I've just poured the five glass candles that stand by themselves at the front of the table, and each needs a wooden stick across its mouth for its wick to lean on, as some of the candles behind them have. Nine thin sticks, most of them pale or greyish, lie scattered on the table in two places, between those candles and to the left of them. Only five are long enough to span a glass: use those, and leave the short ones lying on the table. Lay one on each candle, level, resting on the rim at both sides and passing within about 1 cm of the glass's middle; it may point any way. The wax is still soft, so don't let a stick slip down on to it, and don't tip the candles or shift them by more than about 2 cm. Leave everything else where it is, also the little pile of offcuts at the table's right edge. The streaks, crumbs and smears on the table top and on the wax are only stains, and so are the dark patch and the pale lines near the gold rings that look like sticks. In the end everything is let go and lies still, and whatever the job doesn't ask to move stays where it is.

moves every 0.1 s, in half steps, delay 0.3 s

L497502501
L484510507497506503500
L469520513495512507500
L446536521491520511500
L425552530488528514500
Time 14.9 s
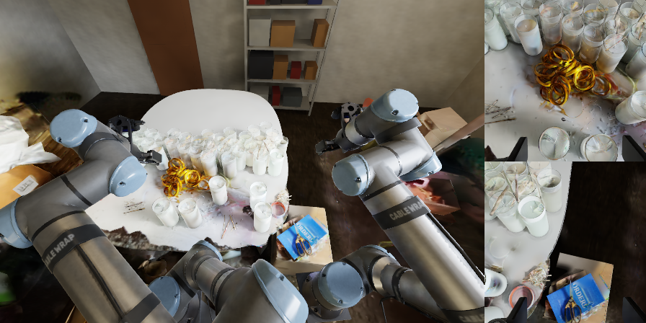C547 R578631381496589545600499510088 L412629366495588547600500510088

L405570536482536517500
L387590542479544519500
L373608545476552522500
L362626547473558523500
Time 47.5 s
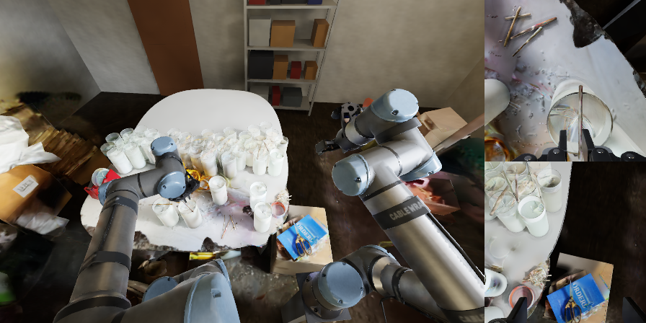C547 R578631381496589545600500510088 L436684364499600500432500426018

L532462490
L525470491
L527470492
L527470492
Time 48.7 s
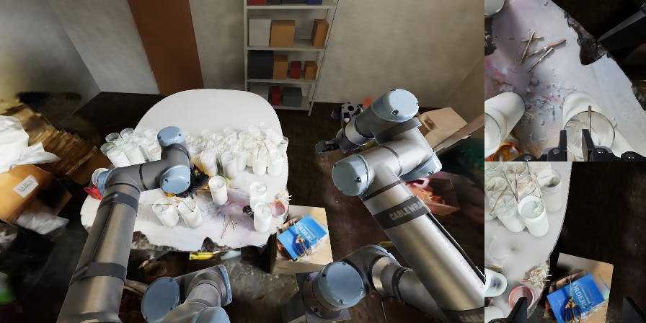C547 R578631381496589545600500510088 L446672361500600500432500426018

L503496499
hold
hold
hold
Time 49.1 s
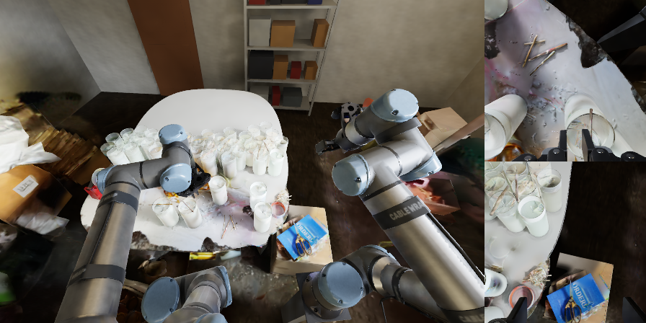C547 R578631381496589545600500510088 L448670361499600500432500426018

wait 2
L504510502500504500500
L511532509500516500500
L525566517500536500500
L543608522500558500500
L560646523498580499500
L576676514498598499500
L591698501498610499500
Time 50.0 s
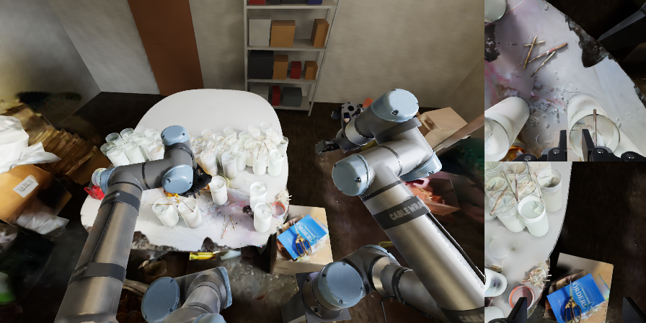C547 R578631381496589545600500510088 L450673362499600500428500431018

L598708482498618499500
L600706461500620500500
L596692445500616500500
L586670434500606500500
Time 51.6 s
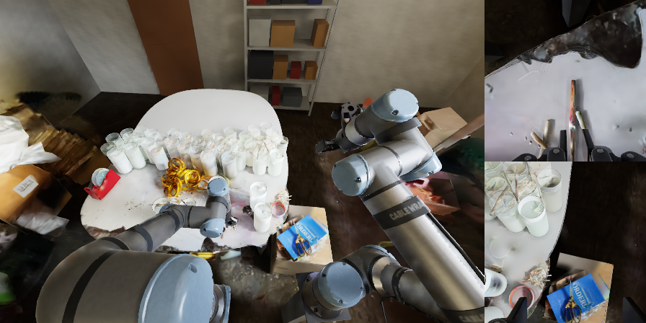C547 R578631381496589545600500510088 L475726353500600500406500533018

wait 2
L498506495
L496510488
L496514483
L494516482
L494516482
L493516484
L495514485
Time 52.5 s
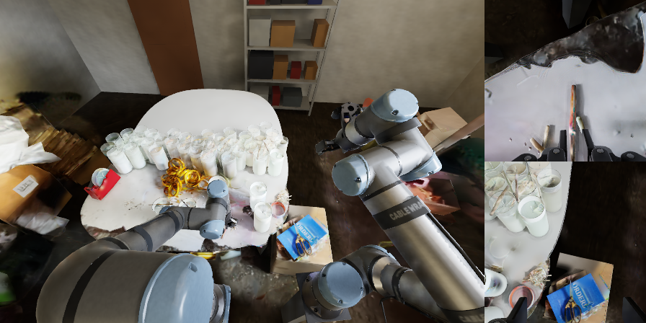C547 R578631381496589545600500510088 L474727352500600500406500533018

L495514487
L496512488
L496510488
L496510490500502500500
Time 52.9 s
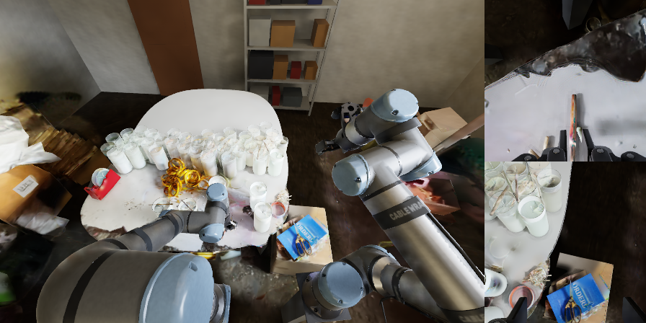C547 R578631381496589545600500510088 L474729350500600500406500533018

L498508490
L497508492
L497508492
L499506493
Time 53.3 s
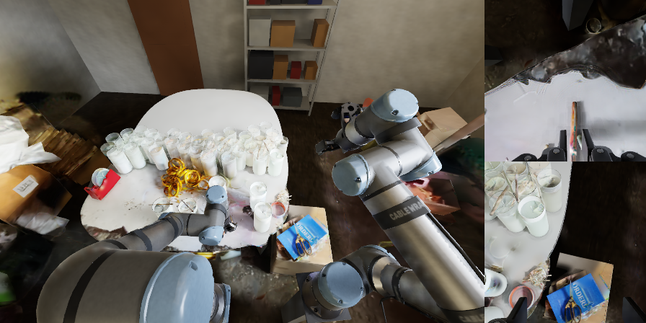C547 R578631381496589545600500510088 L473730348500600500406500533018

L498506495
L500506496
L500506496
L500506496
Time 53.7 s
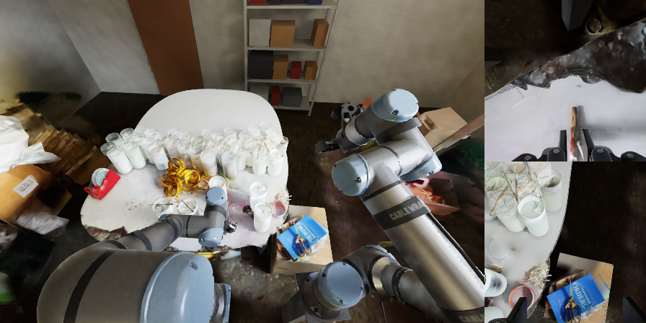C547 R578631381496589545600500510088 L473731347500600500406500534018

L500506496
L498506495
L498508495
L498508495
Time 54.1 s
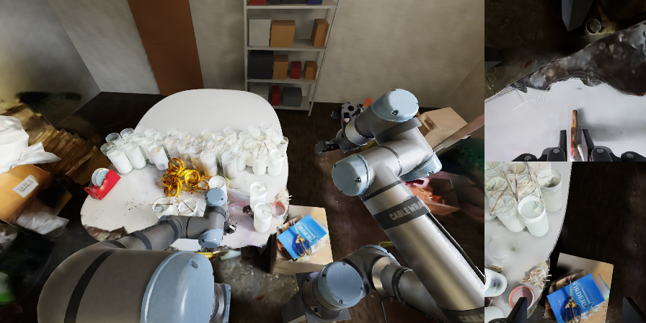C547 R578631381496589545600500510088 L473732347500600500406500534018

L499508497
L499506497
L499504497
hold
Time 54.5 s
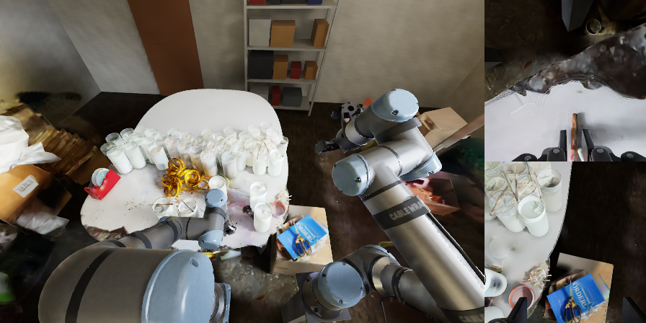C547 R578631381496589545600500510088 L472733346500600500406500534018

hold
hold
hold
hold
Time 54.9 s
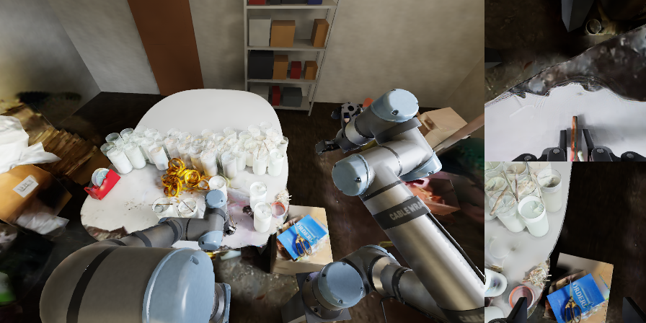C547 R578631381496589545600500510088 L472733346500600500406500534018

L502500501500502500482
L502500501500500500482
L502500501500500500482
hold
L499498502500500500495
L499498502500500500495
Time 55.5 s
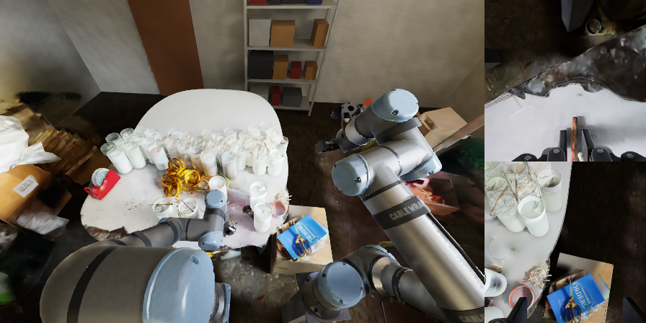C547 R578631381496589545600500510088 L472733346500600500406500534012

L499486502500500500495
L500474500
L500464500
L500462500
L500470500
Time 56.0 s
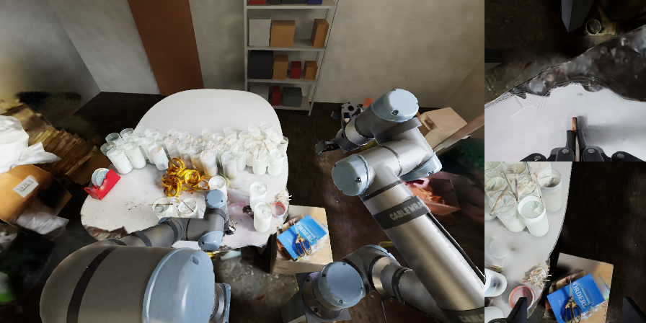C547 R578631381496589545600500510088 L472733346500600500406500534006

L500480500
L500488500
L500494500
hold
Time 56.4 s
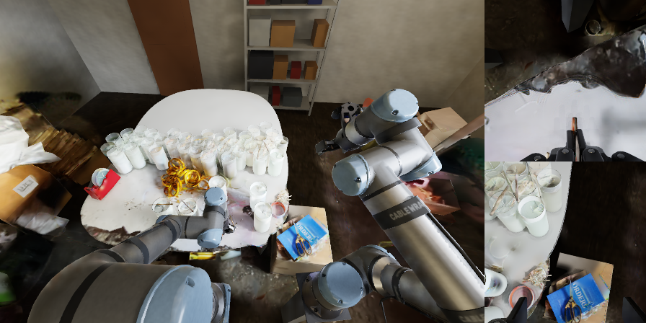C547 R578631381496589545600500510088 L472729346500600500406500534006

hold
hold
hold
hold
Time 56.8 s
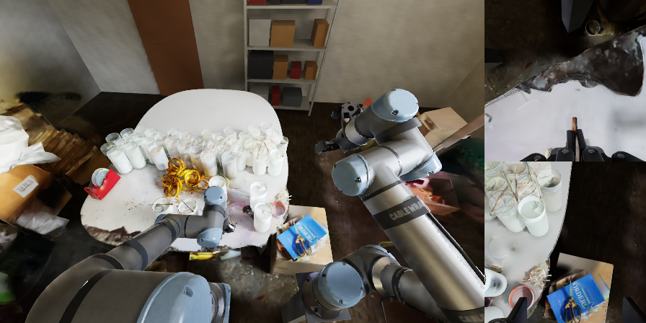C547 R578631381496589545600500510088 L472728346500600500406500534006

L505494504500502500495
L524470516500506500495
L549432529500512500495
L578386537500520500495
L605344535500526500495
L623314523500530500495
L626300504500530500495
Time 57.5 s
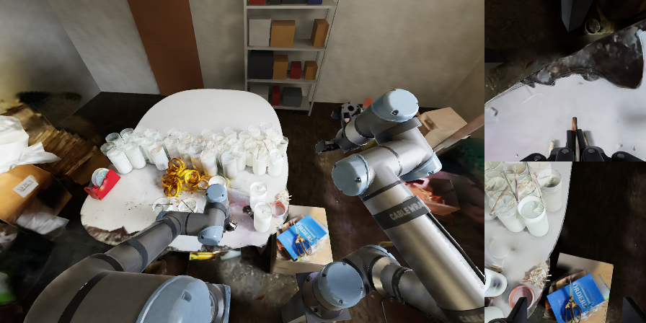C547 R578631381496589545600500510088 L474726347500600500406500535006

L615310489500526500495
L590346481500520500495
L560394481500514500495
L536436487500508500495
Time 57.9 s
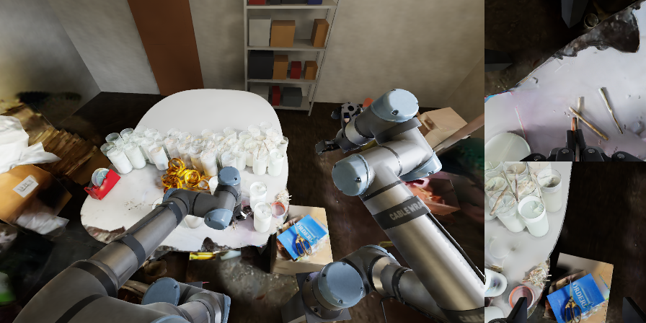C547 R578631381496589545600500510088 L488704351500600500412500547006

L518466492
L509484495
L503492497
L501496498
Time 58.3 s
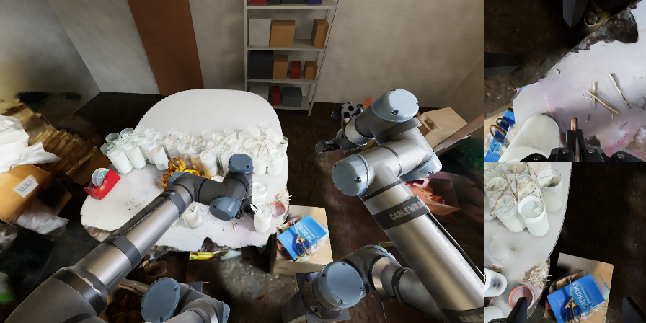C547 R578631381496589545600500510088 L497690349500600500415500553006

hold
hold
hold
hold
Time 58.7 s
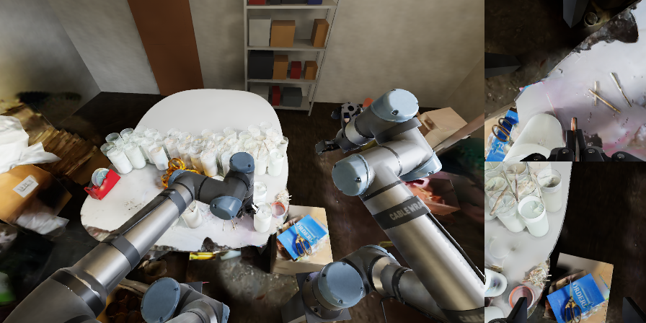C547 R578631381496589545600500510088 L498688349500600500415500553006

hold
L534504507500506500495
L598514515500514500495
L634520516500518500495
L619518515500516500495
L588514508500510500495
L550510504500506500495
L525506502
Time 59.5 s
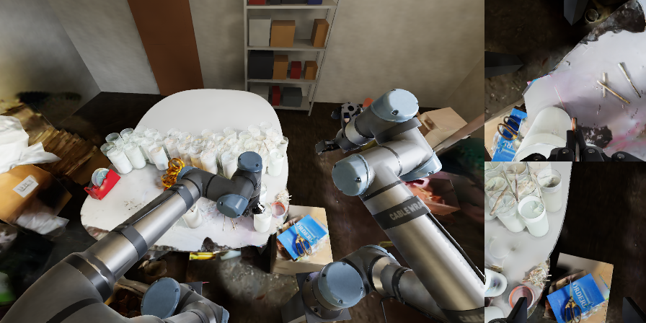C547 R578631381496589545600500510088 L504689350500600500417500556006

L513504501
L506502500
hold
hold
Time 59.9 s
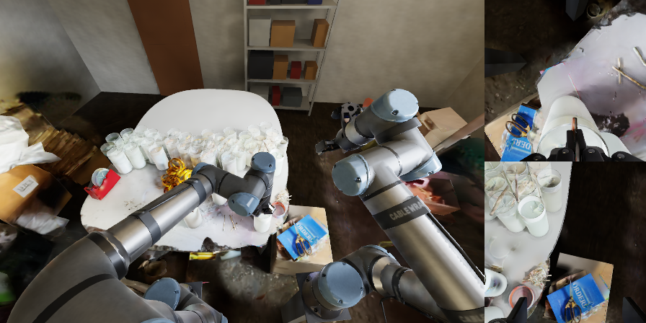C547 R578631381496589545600500510088 L514690351500600500420500559006

hold
hold
hold
L497502501
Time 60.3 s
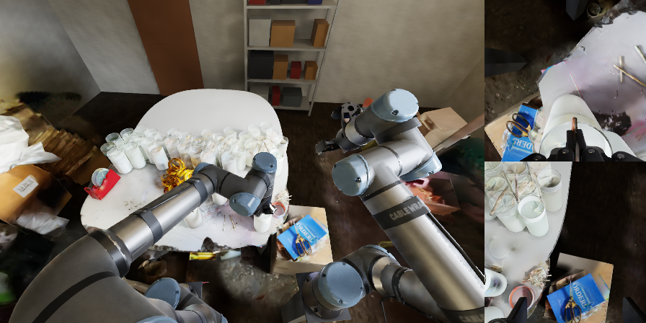C547 R578631381496589545600500510088 L515691351500600500420500560006

L498504499
L496506498
L496508498
L496508498
L496508498
L497508497
L499510497
L499508497
L499508497
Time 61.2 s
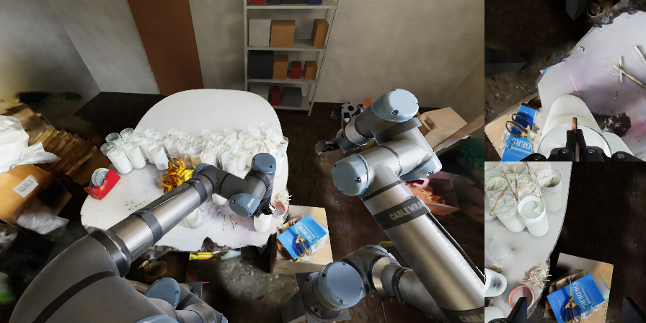C547 R578631381496589545600500510088 L514691351500600500420500560006

L498508499
L498510499
L498510499
L501508498
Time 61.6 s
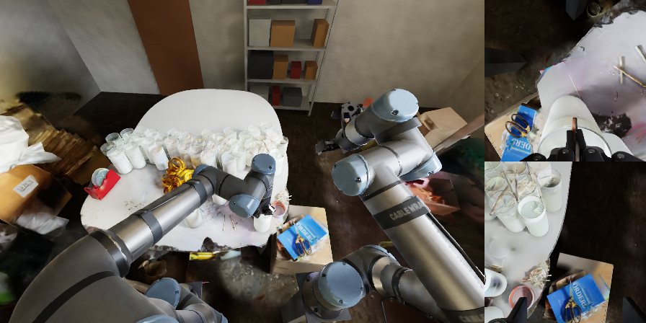C547 R578631381496589545600500510088 L514692351500600500420500560006

L501506498
L501506498
L501504498
hold
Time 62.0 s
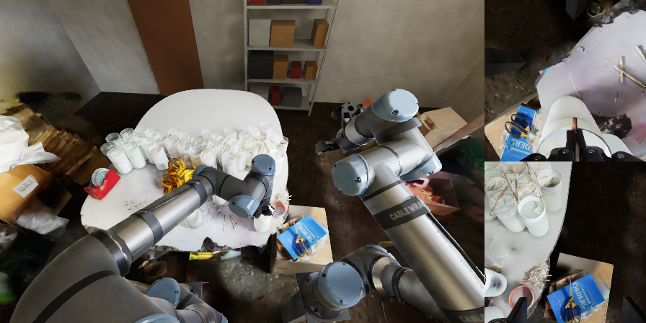C547 R578631381496589545600500510088 L514693351500600500420500560006

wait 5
L500500500500500500514
L500500500500500500512
L500498500500500500512
L500498500500500500512
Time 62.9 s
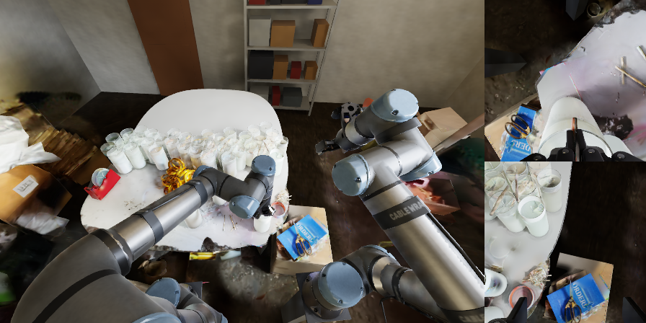C547 R578631381496589545600500510088 L514694351500600500420500560006

L500488500
L500476500
L492466503
L484460507
